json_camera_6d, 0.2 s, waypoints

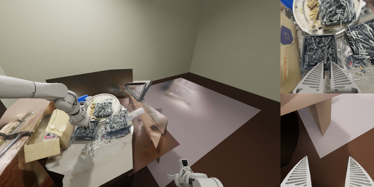R 243 551 756, -2 51 86, 100 2 1, 119. L -371 246 790, -8 64 77, 100 8 3, 19. Base. Camera 698, 0 -87 -49
{"right": {"position": [0.243, 0.551, 0.756], "rotation": [0.007, -0.858, 0.514, 1.000, 0.016, 0.012], "gripper": 0.119}, "left": {"position": [-0.371, 0.246, 0.790], "rotation": [0.040, -0.765, 0.642, 0.996, 0.080, 0.032], "gripper": 0.019}, "base": [0.000, 0.000, 0.000]}

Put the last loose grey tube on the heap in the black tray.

{"right": {"position": [0.243, 0.552, 0.756], "rotation": [0.007, -0.857, 0.515, 1.000, 0.016, 0.012], "gripper": 0.119}, "left": {"position": [-0.342, 0.260, 0.745], "rotation": [0.135, -0.706, 0.696, 0.990, 0.125, -0.065], "gripper": 0.020}, "base": [0.000, 0.000, 0.000]}
